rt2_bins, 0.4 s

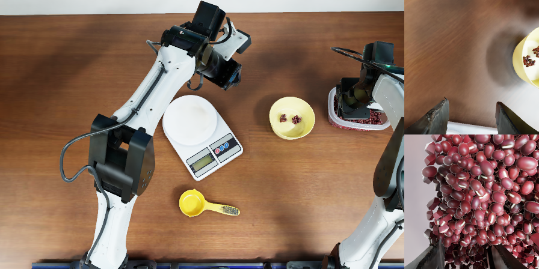R 431 -328 43, 22 1 -97, -98 1 -22, 32. L 464 -27 139, 18 -49 -85, -66 -70 26, 42. Camera 29 35 908, 34 1 -94, 0 -100 -1

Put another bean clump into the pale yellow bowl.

0 128 128 128 128 128 128 171 128 128 128 128 128 128 143
